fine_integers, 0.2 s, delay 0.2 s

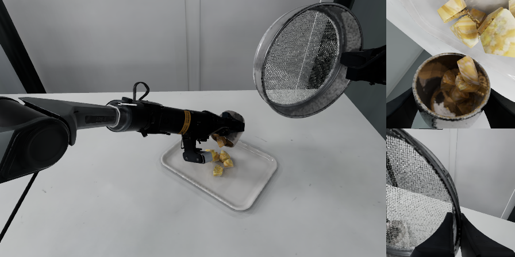R 458 -330 277, 90 37 -23, 38 -93 0, 6. L 481 -109 81, 34 -84 -42, 62 54 -57, 74. Camera -1 -31 488, 76 2 -65, 1 -100 -2
45773,-32985,27698,-22478,-4429,-17801,565,48085,-10856,8052,5529,21465,-11298,7422

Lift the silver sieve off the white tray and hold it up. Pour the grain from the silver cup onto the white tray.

45774,-32981,27706,-22471,-4422,-17809,0,46909,-11285,9323,7709,19582,-10194,5479
